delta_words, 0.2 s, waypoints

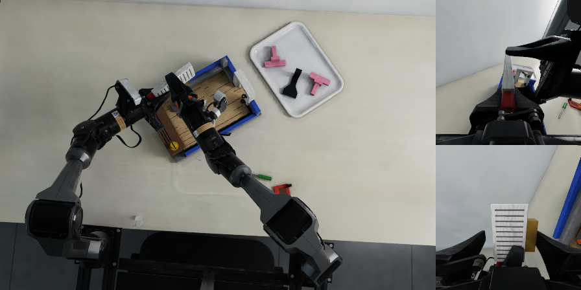R -109 1105 311, -52 10 85, 7 99 -7, 99. L -136 1119 297, 78 27 56, 61 -13 -78, 14. Camera 1315, 0 99 14, 100 0 0

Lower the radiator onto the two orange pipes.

R right 14 down 6 near 24 tipnear 1 tipright 1 open 1 L right 1 up 1 near 1 tipaway 0 close 14
